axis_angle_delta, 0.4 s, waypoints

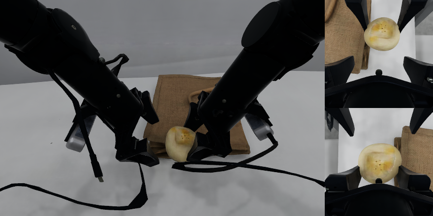R 230 -37 127, 0 46 -89, 100 -2 -1, 61. L 237 43 139, 2 -46 -89, -100 -2 -1, 99. Camera 19 8 393, 77 3 -63, -1 -100 -5

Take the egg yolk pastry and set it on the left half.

right gripper: 5.5
left position: -0.5 -4.4 -1.5; rotation: 0.35 0.78 -0.52 1.0; gripper: 10.0
